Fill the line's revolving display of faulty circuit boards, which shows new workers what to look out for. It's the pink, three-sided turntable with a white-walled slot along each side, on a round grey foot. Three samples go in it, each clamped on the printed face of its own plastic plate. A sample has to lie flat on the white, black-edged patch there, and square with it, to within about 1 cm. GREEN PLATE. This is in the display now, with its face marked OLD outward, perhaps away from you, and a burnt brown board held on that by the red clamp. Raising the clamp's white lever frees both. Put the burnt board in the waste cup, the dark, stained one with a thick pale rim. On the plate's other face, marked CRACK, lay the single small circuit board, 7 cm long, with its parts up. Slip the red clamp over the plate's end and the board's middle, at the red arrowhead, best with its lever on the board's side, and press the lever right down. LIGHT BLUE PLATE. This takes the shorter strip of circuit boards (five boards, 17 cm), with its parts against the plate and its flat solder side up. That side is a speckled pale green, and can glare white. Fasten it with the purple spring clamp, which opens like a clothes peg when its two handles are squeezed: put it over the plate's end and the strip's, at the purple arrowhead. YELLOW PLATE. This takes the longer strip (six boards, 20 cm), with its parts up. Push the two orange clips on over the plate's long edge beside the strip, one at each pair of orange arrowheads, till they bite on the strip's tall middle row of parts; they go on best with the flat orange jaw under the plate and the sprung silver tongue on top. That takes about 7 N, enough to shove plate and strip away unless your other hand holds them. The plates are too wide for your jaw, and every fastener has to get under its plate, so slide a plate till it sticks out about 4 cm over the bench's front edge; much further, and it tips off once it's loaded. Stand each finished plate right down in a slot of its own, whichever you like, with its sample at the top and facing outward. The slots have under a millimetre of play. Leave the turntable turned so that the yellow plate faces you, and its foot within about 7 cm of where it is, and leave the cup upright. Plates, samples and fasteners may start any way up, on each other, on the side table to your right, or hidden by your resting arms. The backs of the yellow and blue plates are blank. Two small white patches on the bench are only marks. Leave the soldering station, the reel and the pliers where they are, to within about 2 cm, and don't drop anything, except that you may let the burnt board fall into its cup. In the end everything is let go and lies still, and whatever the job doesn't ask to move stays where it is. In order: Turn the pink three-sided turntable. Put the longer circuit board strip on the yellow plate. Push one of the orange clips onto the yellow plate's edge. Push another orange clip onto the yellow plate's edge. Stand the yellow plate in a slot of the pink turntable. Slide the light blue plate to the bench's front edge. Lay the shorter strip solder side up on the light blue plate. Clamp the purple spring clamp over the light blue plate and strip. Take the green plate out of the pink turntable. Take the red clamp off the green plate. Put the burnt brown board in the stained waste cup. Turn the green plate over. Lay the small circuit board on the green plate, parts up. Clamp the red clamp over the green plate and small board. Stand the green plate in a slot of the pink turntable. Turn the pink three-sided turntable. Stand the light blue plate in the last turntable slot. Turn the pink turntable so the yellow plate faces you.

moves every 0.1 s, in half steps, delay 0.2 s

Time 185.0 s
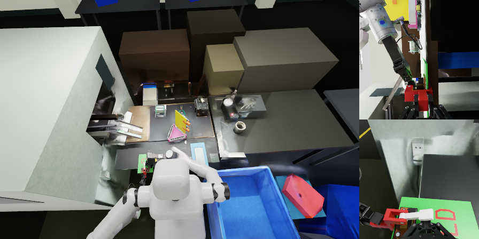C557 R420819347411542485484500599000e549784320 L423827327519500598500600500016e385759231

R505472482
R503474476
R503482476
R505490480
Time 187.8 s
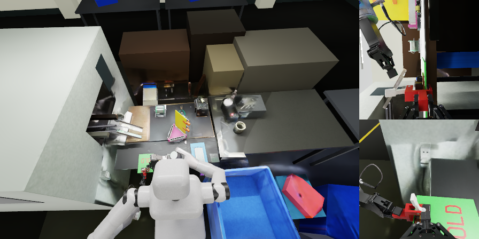C557 R429811341411543485483500599000e561783319 L423827324520499598500600501016e387759230

R500498504 L502504476
R500500504 L501504480
R500500502 L501504478
L503504478e515494483
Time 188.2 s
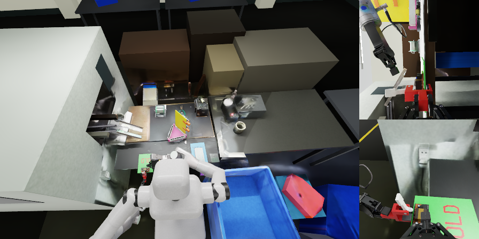C557 R429811342411542486484500599000e561783319 L423828319519500598500600500016e389757227

L503504480e517494481
L499504482
L501504482
L503502482
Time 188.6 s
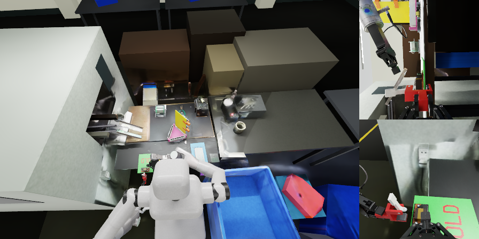C557 R429811342411542486484500599000e561783319 L424828315519500598500600500016e390757225

L503502486
L502504492
L502504494e511500491
L502502496e511500491
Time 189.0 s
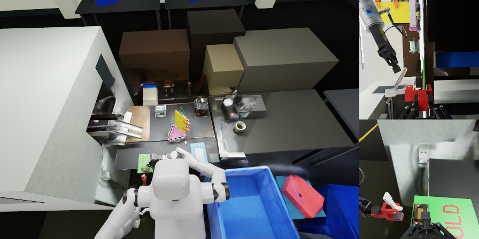C557 R429811342411542486484500599000e561783319 L424828313519500598500600500016e391756224

L498504496
L500502496
hold
hold
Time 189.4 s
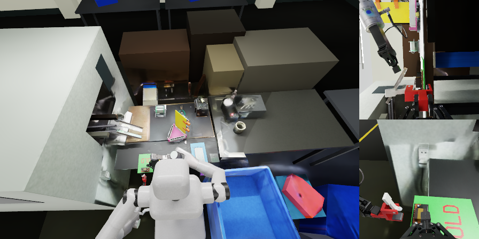C557 R429811342411542486484500599000e561783319 L424828313519500598500600500016e392756223

hold
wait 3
L468474502500502502490
L436450504502502502490
L422446523
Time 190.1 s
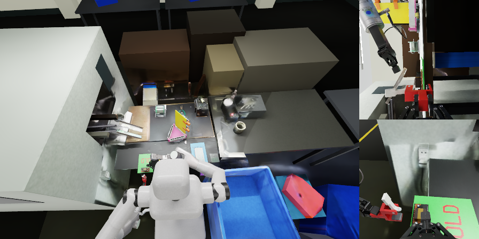C557 R429811342411542486484500599000e561783319 L422826313519500598500600500016e390753224

L427454542502498500490
L434472564e481486513
L441488576500498498490e487506515
L439494582
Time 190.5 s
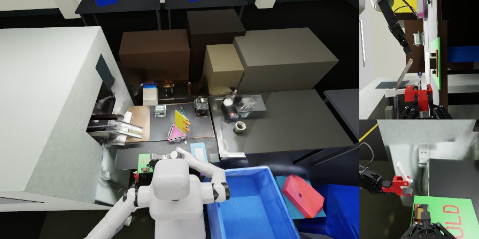C557 R429811342411542486484500599000e561783319 L407818320519500598500600500016e383747227

L441494580500500502490
L448494567
L459494554
L476518531
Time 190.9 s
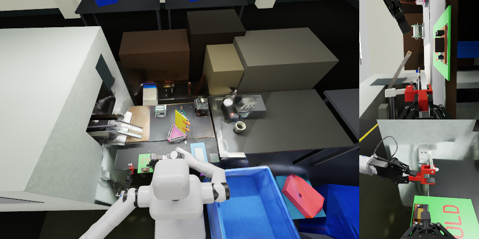C557 R429811342411542486484500599000e561783319 L396817335518501598501600499016e380749231

L491538513
L500538502
L500524502
L498510502500502500525
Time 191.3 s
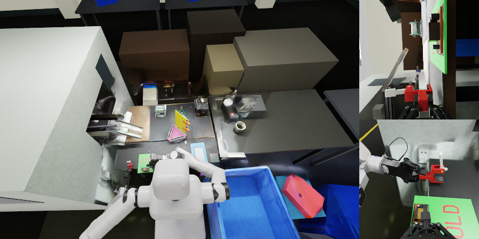C557 R429811342411542486484500599000e561783319 L393823339518501598500600499016e379753234

L500502502500502500525
L500500502502500502521
L500498502502500500506
hold
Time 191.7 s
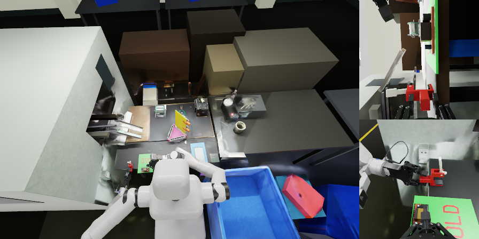C557 R429811342411542486484500599000e561783319 L393824339519501598500600500039e380756235

hold
hold
hold
hold
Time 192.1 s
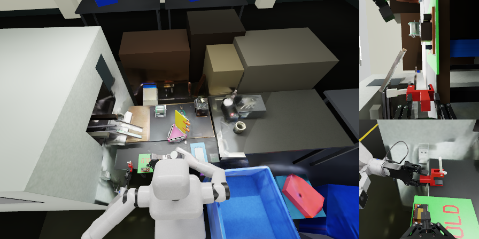C557 R429811342411542486484500599000e560783320 L393824339519500598500600500040e380755234

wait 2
R492504494503506484540 L496500476
R487510487506510470540 L491500449
R479504477506506466540 L488506435
R479506479504506464531 L486506435
R477504481504506464518 L493504459
R475502478502504466509 L497504484e515500481
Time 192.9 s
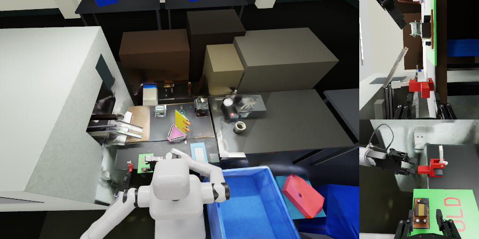C557 R428815341423564494492500600049e553782322 L391824329519499598500600501040e381753232

R483498485501502482500 Le515504485
R490496493
hold
R500504498
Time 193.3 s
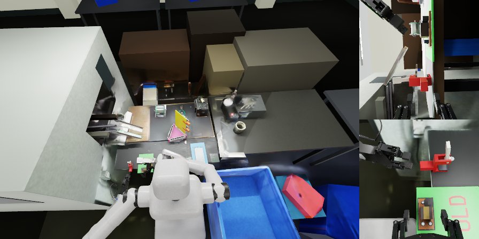C557 R424814338433574496494500600057e544781325 L390824327519500598500600500040e382752230

R500504498
R500504498
R502504498
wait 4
R494516504
R490530505
R488532505500498500500
R490522503e495492512
R494516504
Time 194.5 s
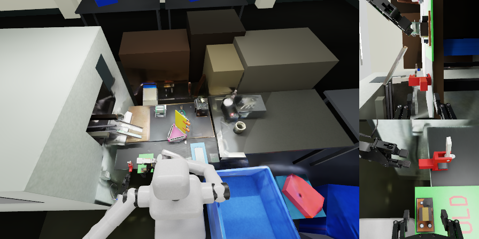C557 R423819339433574496494500600057e543781325 L390824327519500598500600500040e382752230

R498514504
R500514502
R500514502
R500514502
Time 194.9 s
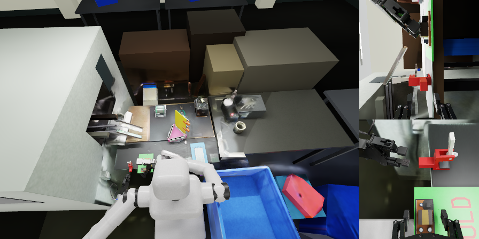C557 R422822339433574496493500600057e543780326 L390824327519500598500600500040e382752230

R500516502
R500512502e503492510
R500506500500500500460e503492512
R502500506502500498460
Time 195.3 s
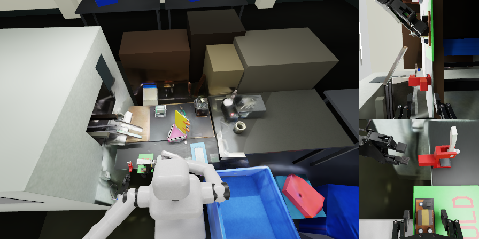C557 R422825339433574496493500600057e543781326 L390824327519500598500600500040e382752230

R500500504500500500460
R500498502500500500472
R500498500500500500475
R500498500500500500475
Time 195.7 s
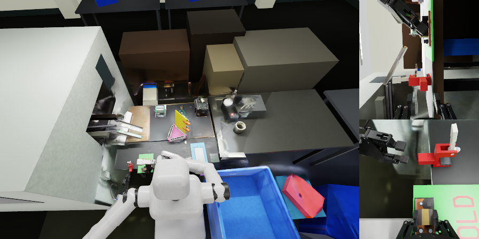C557 R422826339434575496494500600026e543780327 L390824327519500598500600500040e382752230

R498498500500500500475
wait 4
R500466500
R500430500
R536434528508514506490
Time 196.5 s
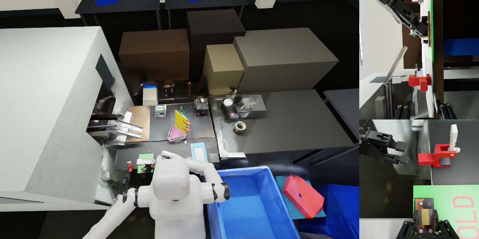C557 R423825339434575496494500600026e544780327 L390824327519500598500600500040e382752230

R577460551515530509490
R609490559516538505490
R607490551514538505490e592524440
R609490551514538505490e586516437
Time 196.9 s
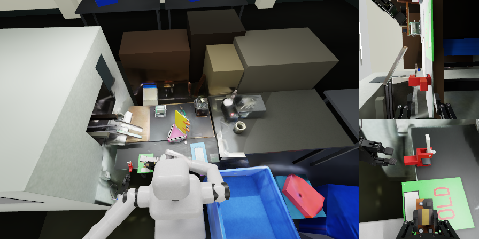C557 R434814348432572514511491599026e554782322 L390824327519500598500600500040e382752230

R609490551514538505490
R611492549514538505490
R609490545514536507490
R611492545514536505490
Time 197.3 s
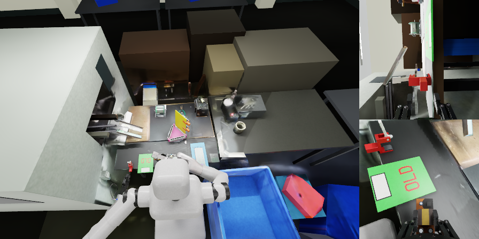C557 R455810360436566540537481591026e569785309 L390824327519500598500600500040e382752230

R613492545514536505490
R612492543514536505490
R614492543514538505490
R614492539514536505490e546478439
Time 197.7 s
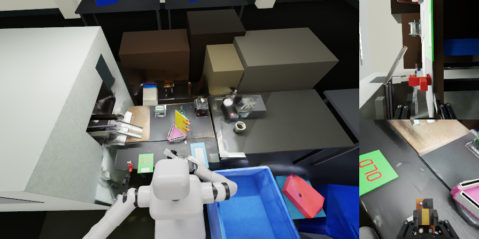C557 R474807369445558560557474578026e579785296 L390824327519500598500600500040e382752230

R612492539514536503490e544476445
R614492539516536503490
R612490539516536505490
R614494537514536503490
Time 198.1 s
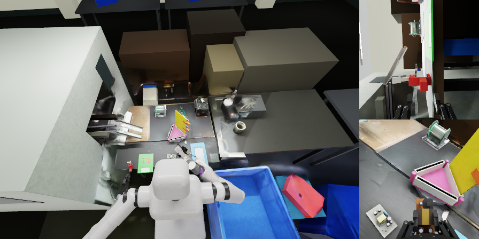C557 R498803380463546581579469553026e588781283 L390824327519500598500600500040e382752230

R614492537514536503490
R616494537514536503490
R616494537514538503490
R616494535516538503490
